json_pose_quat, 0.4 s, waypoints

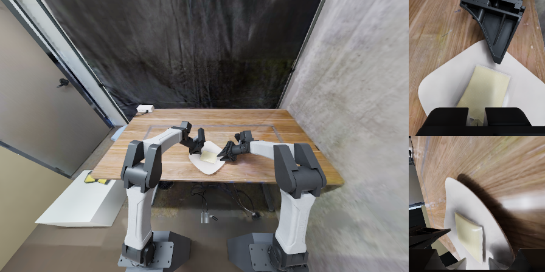R 422 -64 42, 28 74 -62, -22 -58 -79, 34. L 455 63 42, 10 -69 -72, -99 -11 -3, 0. Camera 30 15 650, 69 3 -72, 2 -100 -2
{"right": {"position": [0.422, -0.064, 0.042], "rotation": [0.430, -0.885, 0.161, -0.078], "gripper": 0.034}, "left": {"position": [0.455, 0.063, 0.042], "rotation": [0.242, 0.687, -0.621, 0.289], "gripper": 0.000}}

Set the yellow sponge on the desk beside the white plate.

{"right": {"position": [0.431, -0.055, 0.033], "rotation": [0.427, -0.885, 0.161, -0.088], "gripper": 0.035}, "left": {"position": [0.459, 0.063, 0.013], "rotation": [0.237, 0.698, -0.618, 0.274]}}
